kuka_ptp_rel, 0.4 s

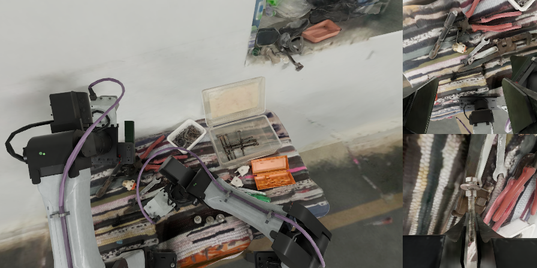R joints 56 105 76 -34 -16 -75, 232 137 84, 2 51 -86, 71 60 37, 7. L joints 10 85 109 -86 4 10, 275 273 308, 48 1 -87, -2 -100 -2, 87. Camera 50 38 875, 44 1 -90, 0 -100 -1

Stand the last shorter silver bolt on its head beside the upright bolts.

R: PTP_REL {A1 7.72, A2 -3.41, A3 -3.24, A4 -1.98, A5 10.95, A6 -7.18}
R: GRIP(0.0)
